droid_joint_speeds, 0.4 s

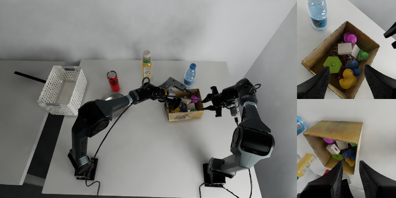R joints -16 88 -61 35 68 51, 288 -261 153, 17 49 -86, -96 -11 -26, 33. L joints -49 113 -88 -19 28 4, 318 -118 142, 31 -59 -74, -69 -68 25, 68. Camera -167 -8 939, 52 3 -85, 5 -100 -1

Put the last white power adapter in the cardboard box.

[0.00, 0.00, 0.00, 0.00, 0.01, 0.01, 0.64, 0.00, 0.00, 0.00, 0.00, 0.00, 0.00, 0.28]
